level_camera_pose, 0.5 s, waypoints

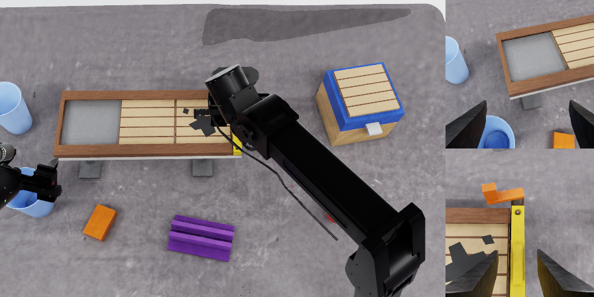R 59 759 460, -2 77 64, 100 0 4, 35. L -295 695 307, 17 64 75, 97 1 -22, 71. Camera 928, 3 90 43, 100 -4 0
R515690365498577564600500504035 L426674327517564575597501478071

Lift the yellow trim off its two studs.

R515700365498577564600500504034 L426674327517564575597501478072
